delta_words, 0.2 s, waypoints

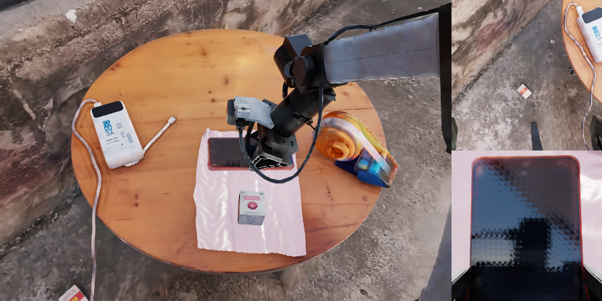R 76 508 372, -49 87 -4, -4 2 100, 76. L -403 211 228, -3 88 47, 100 0 7, 98. Camera 529, 4 81 59, 100 -5 0

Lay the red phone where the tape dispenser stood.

R left 3 up 34 away 27 cw 6 close 41 L right 0
